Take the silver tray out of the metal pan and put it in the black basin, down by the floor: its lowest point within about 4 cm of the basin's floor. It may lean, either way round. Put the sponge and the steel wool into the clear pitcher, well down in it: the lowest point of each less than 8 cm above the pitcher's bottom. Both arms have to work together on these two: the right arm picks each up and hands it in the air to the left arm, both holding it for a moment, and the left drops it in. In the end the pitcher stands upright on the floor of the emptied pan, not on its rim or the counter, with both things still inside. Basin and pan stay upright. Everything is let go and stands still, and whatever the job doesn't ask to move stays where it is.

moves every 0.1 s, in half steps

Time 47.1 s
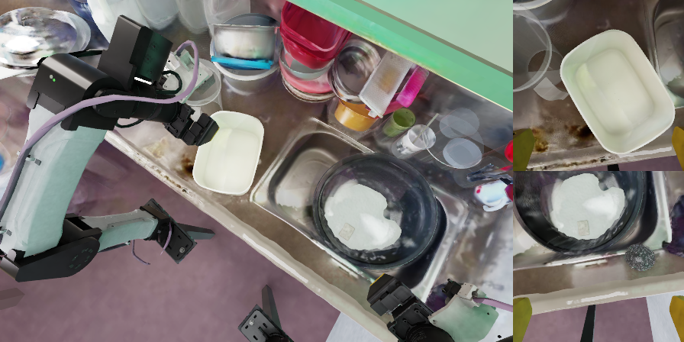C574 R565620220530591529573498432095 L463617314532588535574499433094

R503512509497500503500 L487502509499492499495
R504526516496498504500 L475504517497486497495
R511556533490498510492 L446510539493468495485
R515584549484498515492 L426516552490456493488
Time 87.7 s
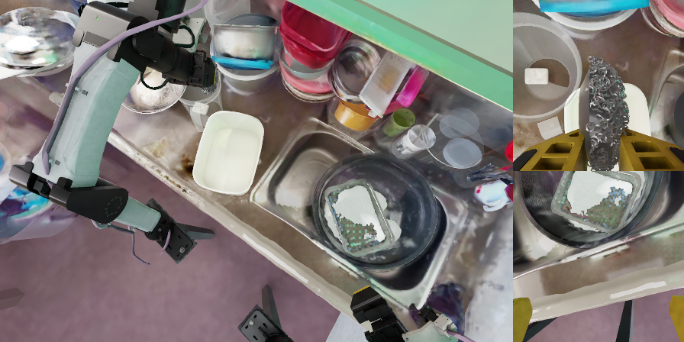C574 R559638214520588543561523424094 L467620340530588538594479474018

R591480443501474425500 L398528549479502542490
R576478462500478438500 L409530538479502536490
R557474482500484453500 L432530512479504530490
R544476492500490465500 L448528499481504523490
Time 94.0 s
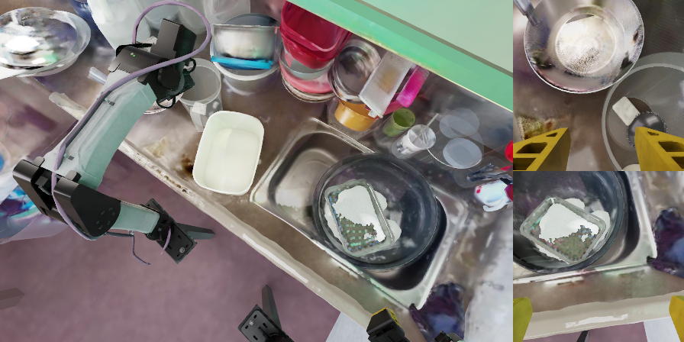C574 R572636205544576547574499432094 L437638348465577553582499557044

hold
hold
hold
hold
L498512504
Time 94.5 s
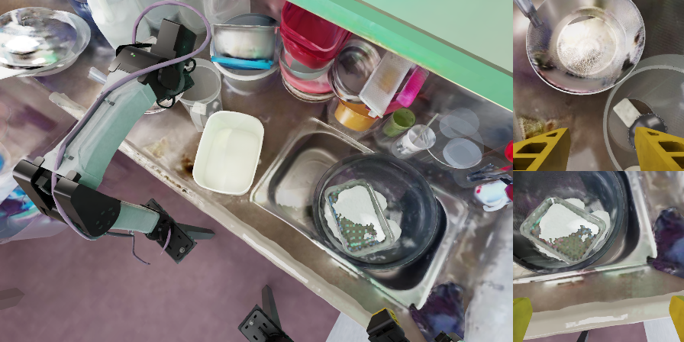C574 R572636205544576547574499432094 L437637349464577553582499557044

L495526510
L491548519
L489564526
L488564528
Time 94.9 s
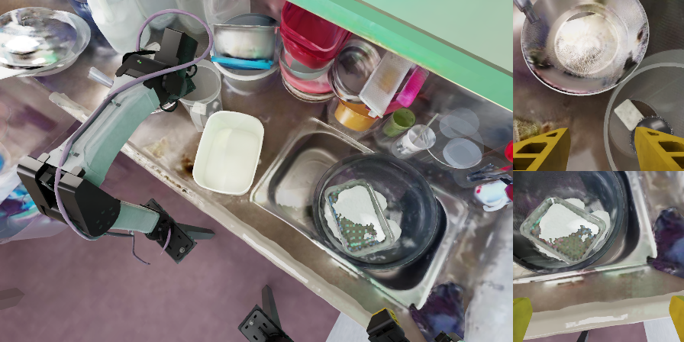C574 R572636205544576547574499432094 L436644350464577553581499558044

L490560528
L499550525
L502544523497506497500
L502540517496506498500
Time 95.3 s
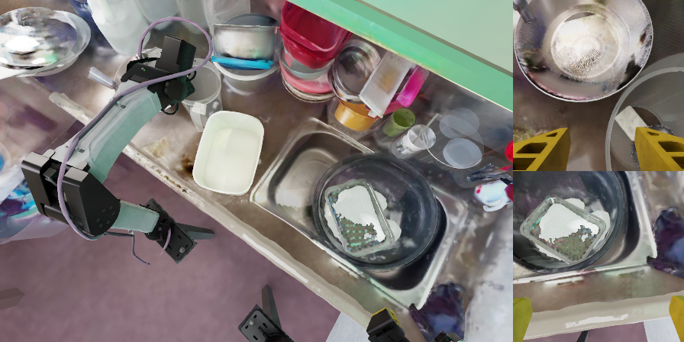C574 R572636205544576547574499432094 L434648352463576554581497558044

L502540514493506498500
L504536510493504498500
L504532507492504497500
L503530506490504498460
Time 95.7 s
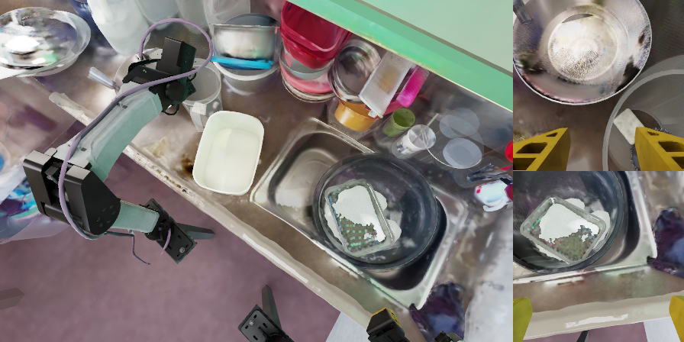C574 R572636205544576547574499432094 L434649353464575556581496558034

L504530504490504498460
L503530503490504498476
L501530501490504498495
L501528501490504498495
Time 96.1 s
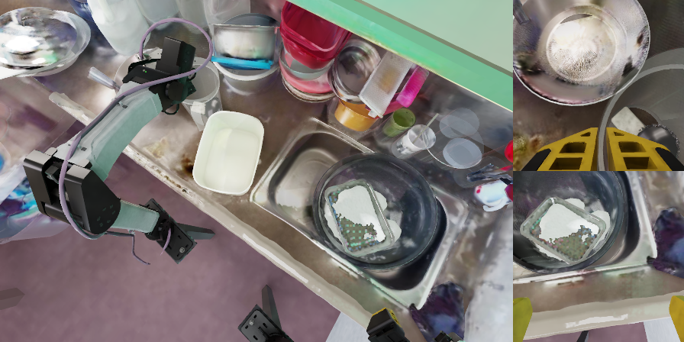C574 R572636205544576547574499432094 L434649353464575556582496557005

L501528501490502498495
L503528500492502500495
L501528499492502500495
L501528499492502500495
L501528499492502500495
L501514499492500500495
L501500499492500500495
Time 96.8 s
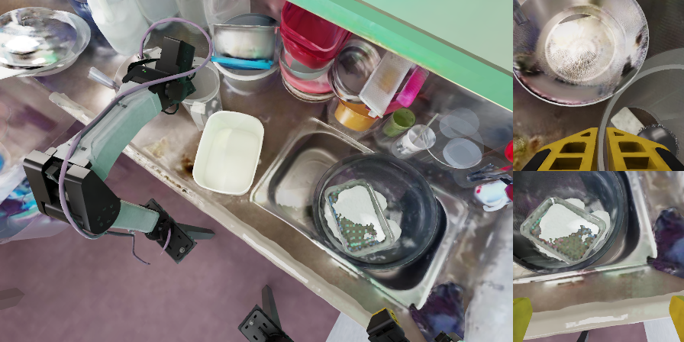C574 R572636205544576547574499432094 L435649354465575556582496557005

L501470499492500500495
L500438497492500500495
L499392493
L499352493
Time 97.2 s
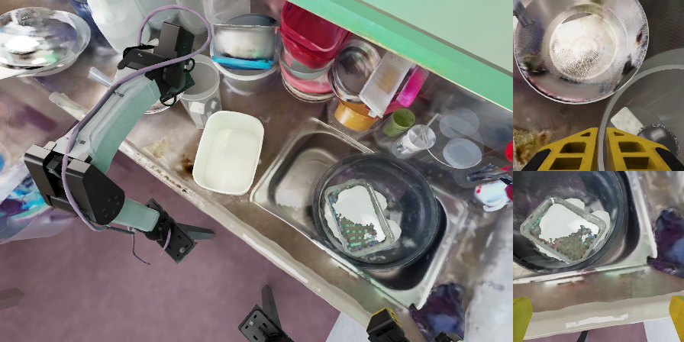C574 R572636205544576547574499432094 L435642354465578552583500557005

L497334494
L493342490
L476378489
L461408493494500503495
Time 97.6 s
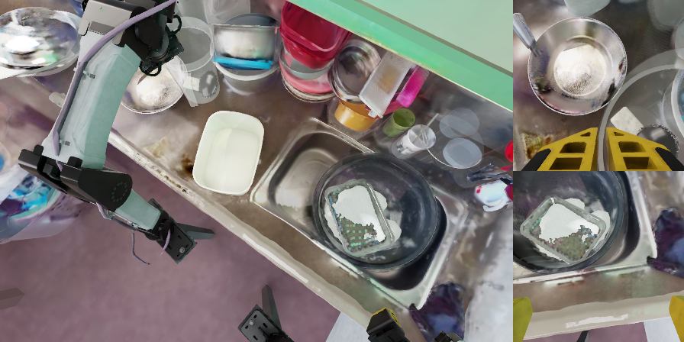C574 R572636205544576547574499432094 L435618358466576555582495557005

L432448506491500503495
L414468519494502503495
L395488540
L386496559
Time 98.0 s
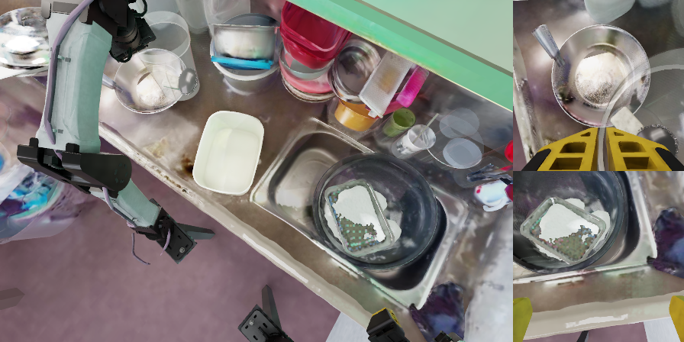C574 R572636205544576547574499432094 L418617361463580548580501560005

L384500575507508499495
L386498589513510499495
L399500588518512499495
L409500584520512501495
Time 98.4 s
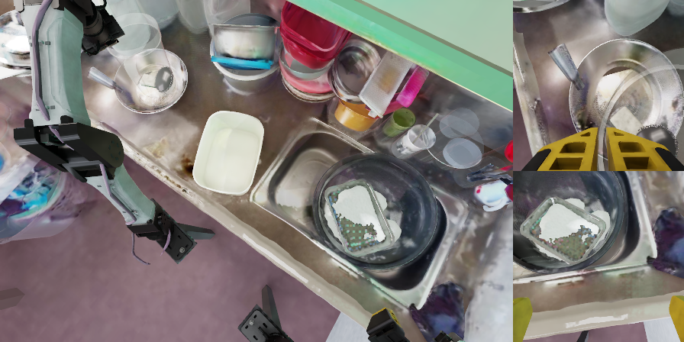C574 R572636205544576547574499432094 L397625370464582544579502561005

L429496574520512501495
L442490567521512502495
L462480557521510502495
L474470546521510502495
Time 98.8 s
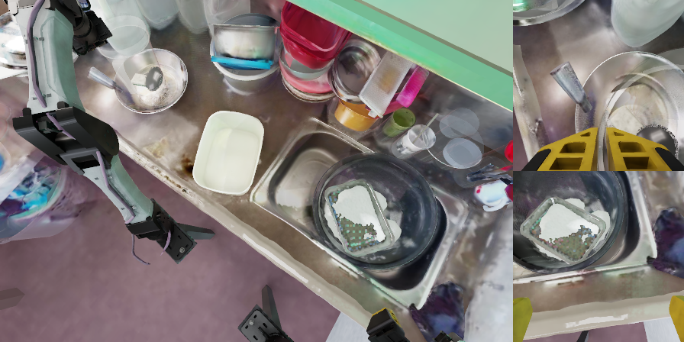C574 R572636205544576547574499432094 L386632377465583544581502559005

L489458538521508502495
L496452531521506502495
L502452526521504502495
L503454521520502504495
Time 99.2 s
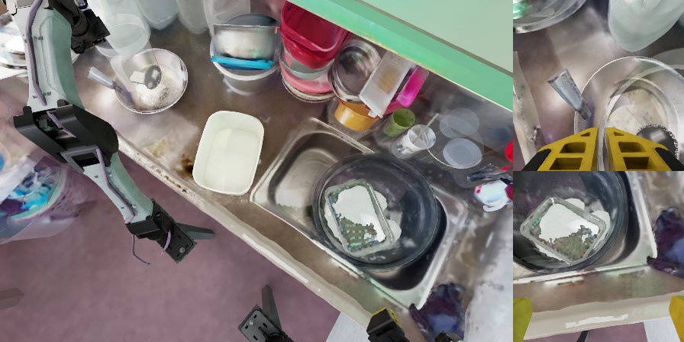C574 R572636205544576547574499432094 L385632379466582546582501558005

L502456520518502502495
L502456517518502502495
L502458514515502502495
L502466511513502502495
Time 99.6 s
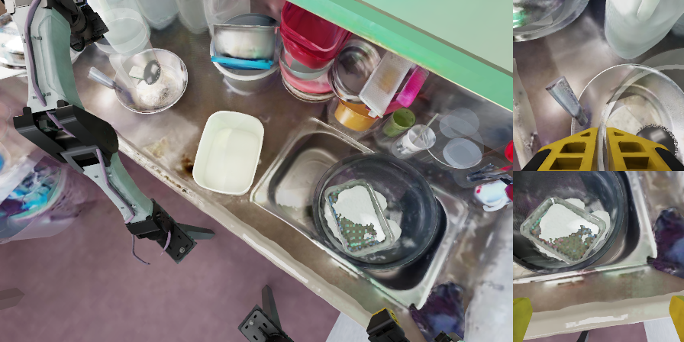C574 R572636205544576547574499432094 L385629381466580550582499557005

L503472506510502502495
L501484501
L503490497
L503492494
